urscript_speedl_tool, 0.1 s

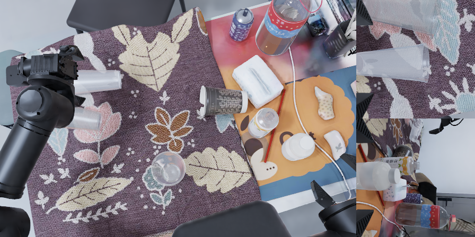R 392 919 106, -62 18 76, 77 0 63, 108. L -277 925 349, 14 97 19, -5 -19 98, 108. Camera 1030, 0 97 25, 100 0 0

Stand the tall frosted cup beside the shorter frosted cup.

speedl(in_tool([0.000, 0.000, 0.000, 0.00, 0.00, 0.00]), a=5) # right
rq_move(1) # right
speedl(in_tool([0.002, 0.005, 0.001, 0.07, -0.04, -0.03]), a=5) # left
rq_move(1) # left
